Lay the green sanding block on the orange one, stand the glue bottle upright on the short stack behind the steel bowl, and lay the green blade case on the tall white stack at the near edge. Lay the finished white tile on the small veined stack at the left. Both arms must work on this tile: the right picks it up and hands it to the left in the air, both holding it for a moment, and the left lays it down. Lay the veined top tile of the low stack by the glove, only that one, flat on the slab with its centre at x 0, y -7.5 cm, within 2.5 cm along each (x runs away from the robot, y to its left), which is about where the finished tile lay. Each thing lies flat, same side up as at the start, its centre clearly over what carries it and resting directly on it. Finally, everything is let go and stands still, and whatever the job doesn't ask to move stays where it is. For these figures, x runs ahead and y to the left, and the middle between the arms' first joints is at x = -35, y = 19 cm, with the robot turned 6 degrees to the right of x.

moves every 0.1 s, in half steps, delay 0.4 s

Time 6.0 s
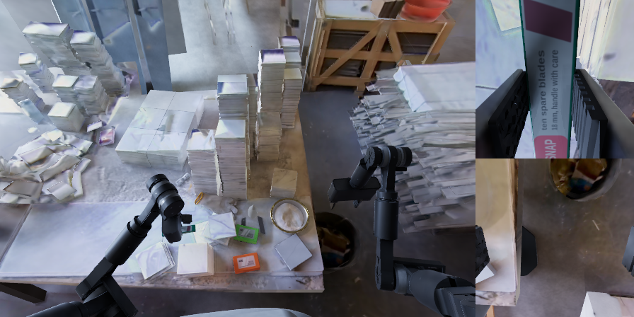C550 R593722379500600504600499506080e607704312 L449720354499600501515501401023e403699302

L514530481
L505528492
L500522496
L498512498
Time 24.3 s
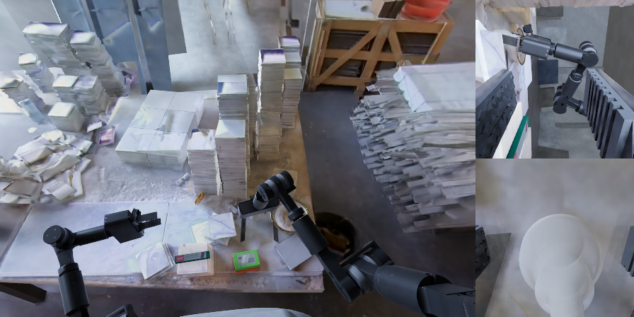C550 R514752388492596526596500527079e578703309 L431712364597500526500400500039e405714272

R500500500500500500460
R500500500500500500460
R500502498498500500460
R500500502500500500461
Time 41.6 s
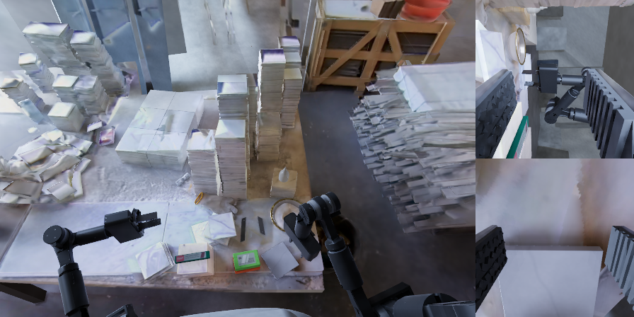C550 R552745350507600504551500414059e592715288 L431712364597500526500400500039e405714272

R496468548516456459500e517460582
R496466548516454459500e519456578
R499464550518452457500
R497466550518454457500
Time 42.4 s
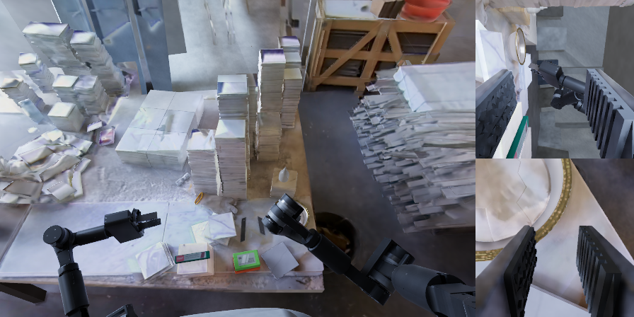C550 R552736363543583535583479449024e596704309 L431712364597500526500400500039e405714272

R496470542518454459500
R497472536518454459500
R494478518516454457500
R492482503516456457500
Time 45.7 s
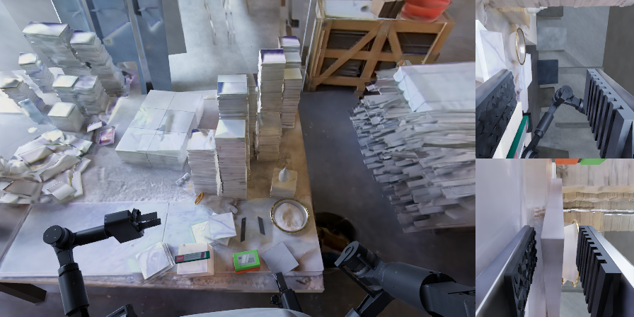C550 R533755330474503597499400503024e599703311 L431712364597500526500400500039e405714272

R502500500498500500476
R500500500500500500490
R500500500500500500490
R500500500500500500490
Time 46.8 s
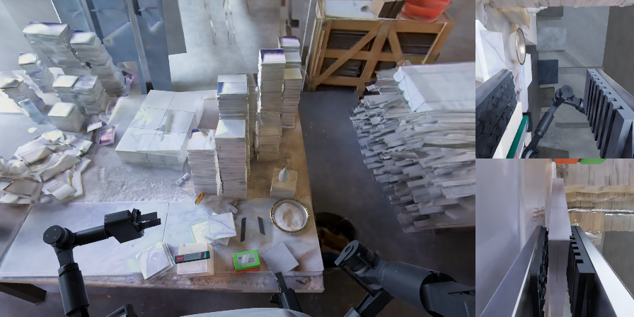C550 R533755330474503597499400503011e599703311 L431712364597500526500400500039e405714272

R500496502
hold
hold
R500480504
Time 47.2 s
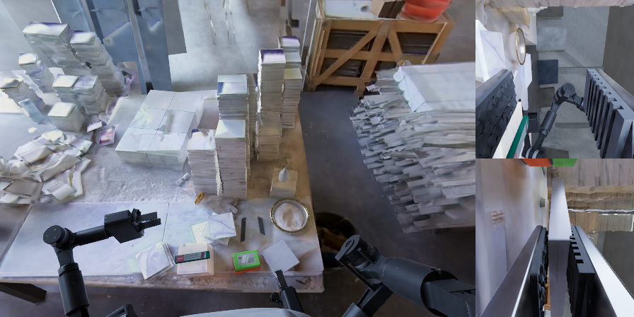C550 R532748330474503597499400503011e599701314 L431712364597500526500400500039e405714272

R499460508
R492434519500498500490
R486414525500496500490 Le471508485
R459420534502488502490 Le466510481
R434434540502482502490 L499506494
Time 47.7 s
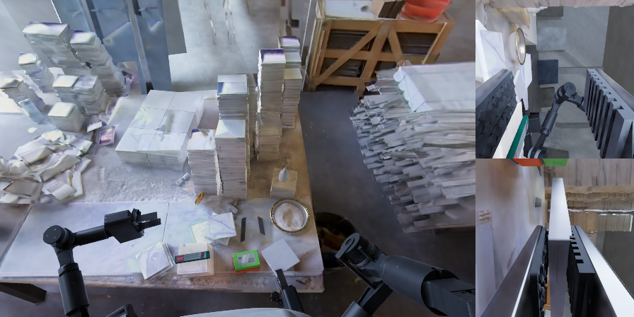C550 R532745330474504597499400503011e599699316 L431712364597500526500400500039e405714272

R413440546502476502490
R395442553504470502490
R392446560506470503490 Le465508485
R392454562504470502490 Le463508483
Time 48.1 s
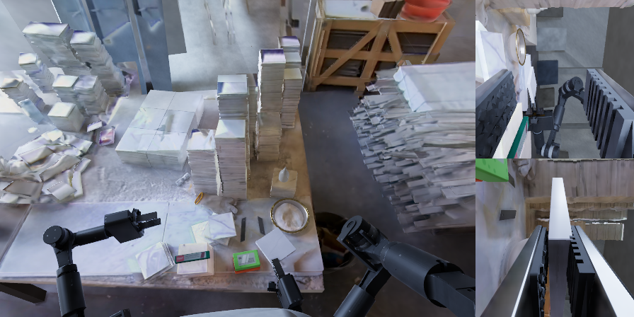C550 R526730335468504595498400504011e598690326 L431712364596500526500400500039e401715270

R390462564504470502490 L516506499
R389466568506472503490 L535502507
R400472565506474501490 L559500511500496500500
R408476560504476500490 L577502515500494500500e526508476
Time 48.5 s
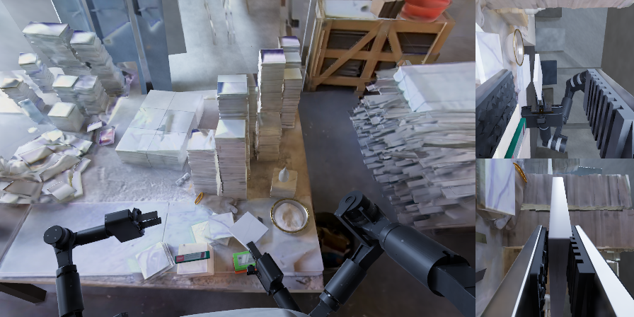C550 R504721346448503585499400503011e593676338 L431712364596499526499400500039e400715269

R434480544504484500490 L565500510e506508476
R457484528504490500490e498490504 L546502502500500498500
R479494512e506502499 L522500502
R499500508 L508498499e487504489
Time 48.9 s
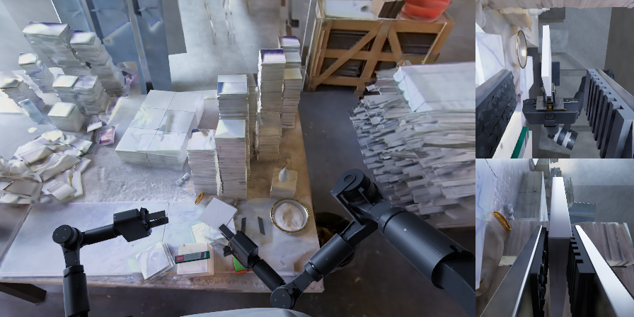C550 R481716358430502572499400502011e588662345 L439713367596501528501400500039e403716268

Le483504490
hold
hold
hold
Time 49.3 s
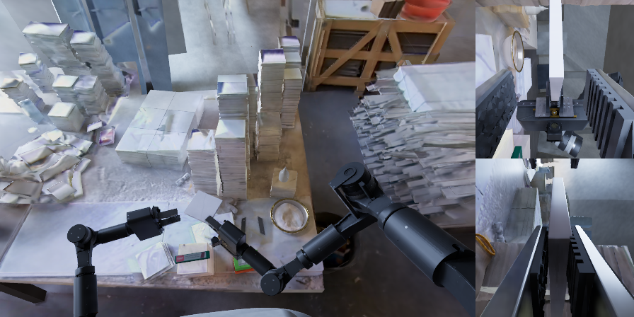C550 R472712363425500566500400500011e586658347 L447713368596500529500400500039e406716266

hold
hold
hold
hold
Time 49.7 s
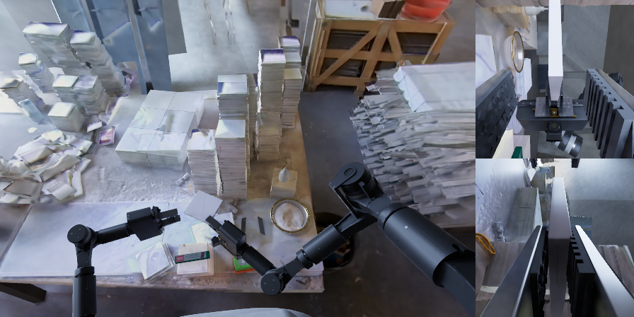C550 R473713363425500566500400500011e586658347 L447713368596500529500400500039e405717265

hold
L514498505498498500500
L525496510
L533496509e492504495
L535498511e482504494
L530504505
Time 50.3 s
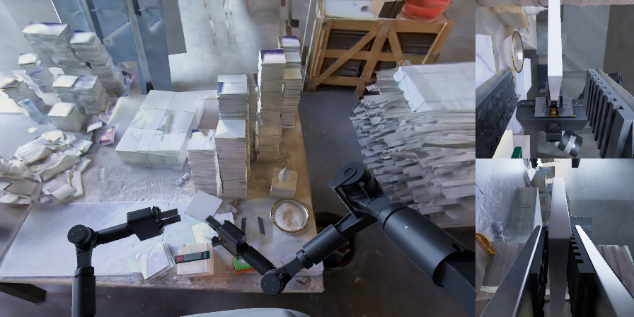C550 R473713363425500566500400500011e586658347 L448713368596500530500400500039e404717265

L524502504
L512500503e486502495
L504498500e482504494
L500504498
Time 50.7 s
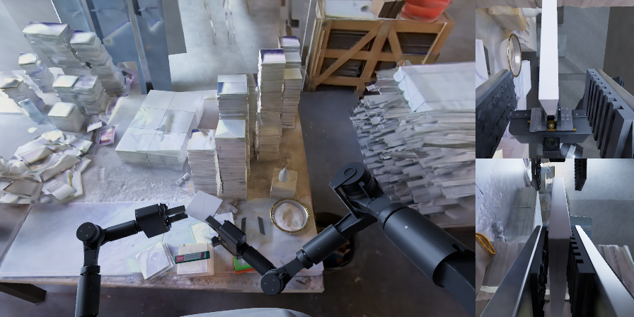C550 R473713363425500566500400500011e586658347 L454712370595500530500400500039e404717265

hold
hold
L500500500500498500460
L500500500500498500460
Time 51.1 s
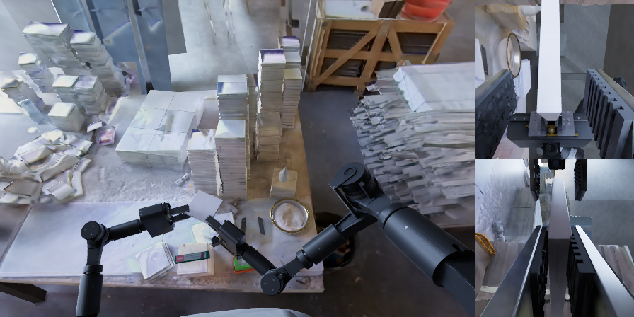C550 R473713363425500566500400500011e586658347 L457713371595500530500400501039e403717265

L500500500500500500478
L500500500500500500490
L500500500500500500490
L500500500500500500490
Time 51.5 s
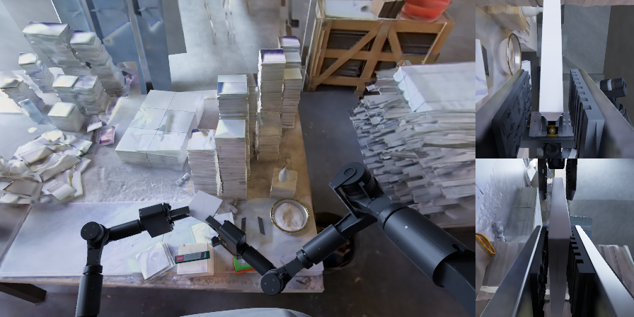C550 R473713363425500566500400500011e586658347 L456713371595500531500400501016e403717264

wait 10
R500500500500500500540
R500500500500500500540
R500500500500500500532
R500500500500500500512
hold
hold
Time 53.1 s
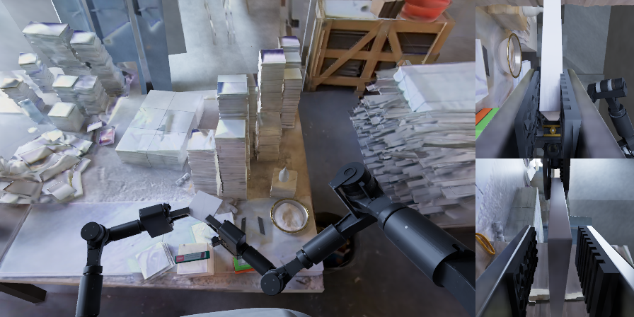C550 R473713363425500566500400500033e586658347 L456713371595500531500400501010e403717264

hold
hold
R515500485
R533500473
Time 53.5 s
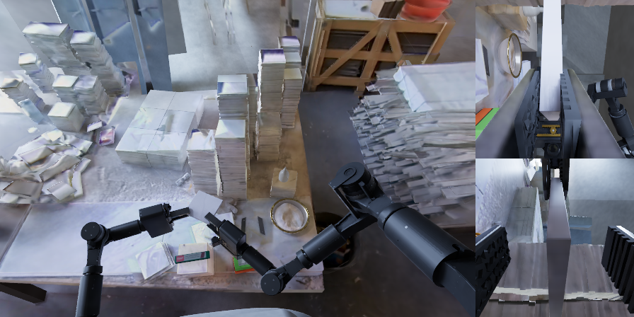C550 R473713363425500566500400499055e586658347 L456713371595500531500400501010e403717264

R551504473496490498500 L485502489
R564508478495480493500 L470506477500498500490e457510468
R578510503495466488500 L442512456500494504490e443514443
R584516522494454483500 L418520434497494506490
R579534533497462486500 L406522425498494504490
R569552532499472488500e558470501 L401522423497492506490
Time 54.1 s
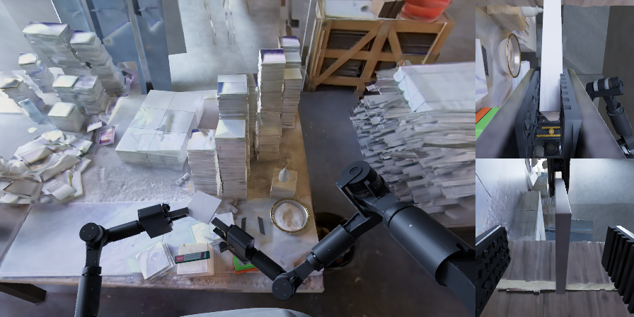C550 R480713358422501562499400501055e593655348 L455713370595499531499400501010e401718262

R549580519499482490500e533522491 L399522422497492506490
R533596515498490496500 L401522421497492506490e477498428
R518580504 L410538431495488508490e496498429
R506556497 L421550441495484508490
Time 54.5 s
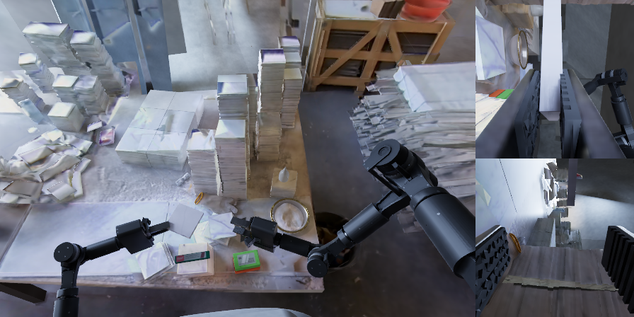C550 R495719360407511536490401505055e608641352 L438715357593502536501400501010e391720248

R500526498 L438568448493480511490
R498508498 L452582457493476513490
L473576471495486508490
L489568485496494502490e529500495
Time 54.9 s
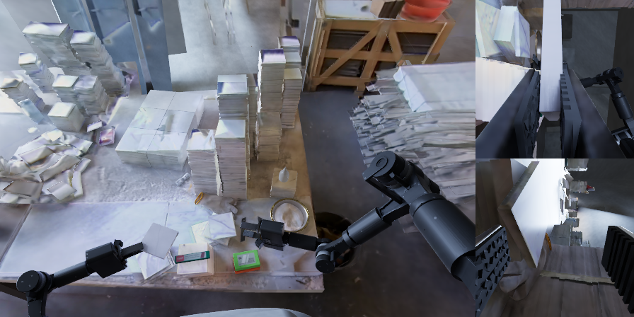C550 R502735363405515529486401504055e611647350 L418721341590507542506400503010e387720232

L496544496e525502508
L500522502
L500510502
hold
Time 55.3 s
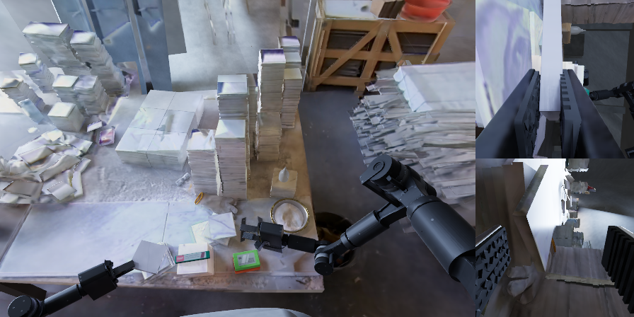C550 R501737363405515529486401505055e610650350 L409738333584516552513401508010e390719221

hold
hold
R486512505502500498500 L500500500500500500540
R471522511 L500500500500500500540
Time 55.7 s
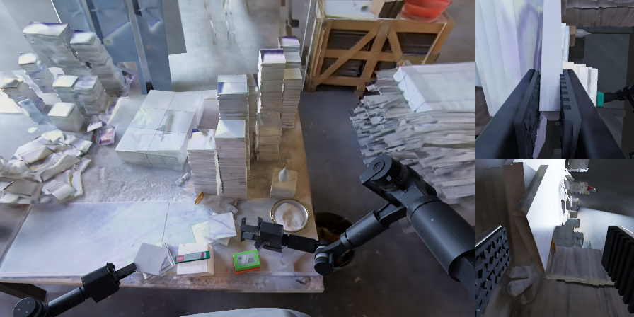C550 R501737363405515529486401505055e610650350 L409742333583515553513401509010e392719222

R461516510 L500500500500500500534
R459510510 L500500500500500500514
R467504509
R473502506
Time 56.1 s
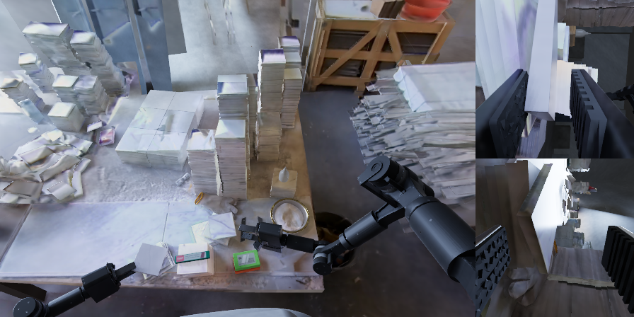C550 R500739363406515529485401504055e608651350 L409742333583515553513401509033e392719222

R486502503 L483498488
R496500500 L466494477
L447480467e485496489
L435468460e479494486
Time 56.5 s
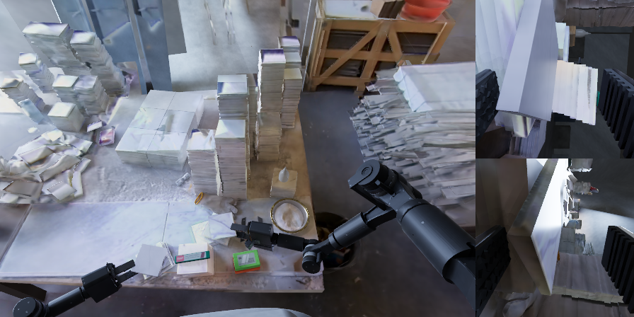C550 R492741366406515529485401504055e603654349 L409742333583515553513401509057e392719222

L446468471
L464476479
L481488488
L494498495
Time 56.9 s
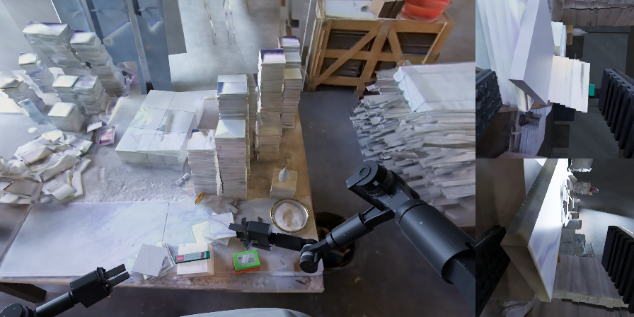C550 R491741366406515529485401504055e602654349 L401738328583514553512401508057e390718220

hold
hold
R500500500500500500460
R500500500500500500460
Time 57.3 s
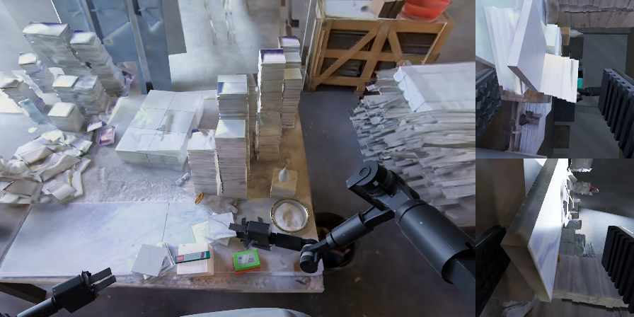C550 R491741366406515529485401504055e602654349 L394734325583515554512401508057e386718218

R500500500500500500461
R500500500500500500479
R500500500500500500490
R500500500500500500490
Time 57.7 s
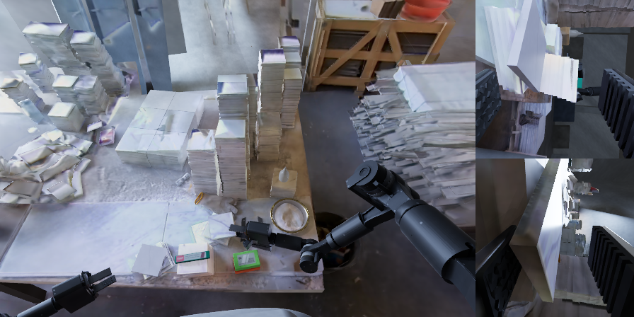C550 R491741366406515529485401504029e602654349 L394734325583515554512401508057e386718218

R500500500500500500490
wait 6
R500484500
R500468500
R500464502
R500464504
R500478502
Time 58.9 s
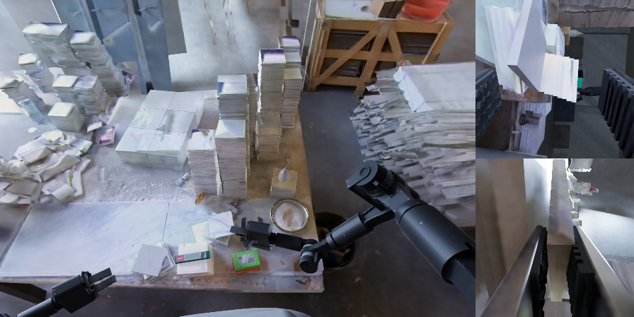C550 R491741365406515529485401504011e602654349 L394734324583515554512401509057e386718218

R500492502
hold
hold
R516490499502506500490
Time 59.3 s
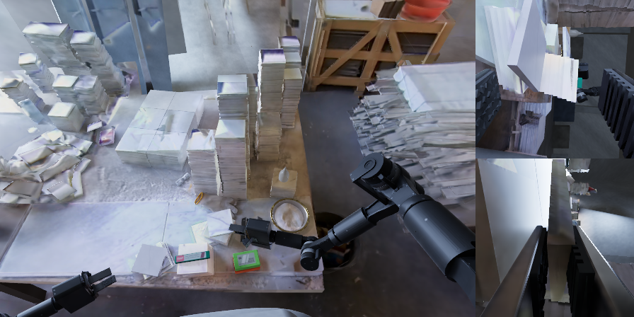C550 R490735365406516529485401504011e603649351 L394734324583515554512401509057e386718218

R532480499502510500490
R561470490500522502490
R584460482502532504490
R594476458502542504490
R596492439502552504490
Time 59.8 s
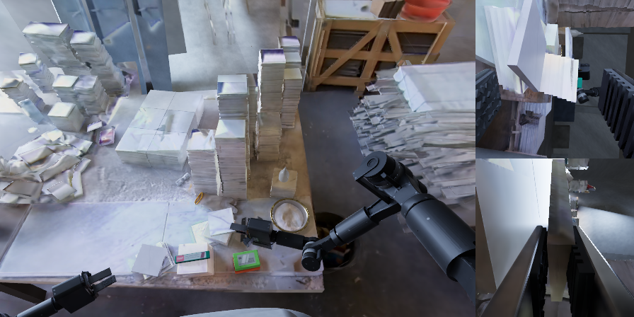C550 R493733365406515531485401504011e606648351 L394734324583515554512401509057e386718218

R590510414499556506490
R583520403499556506490
R577528401497554506490
R573530404499552506490
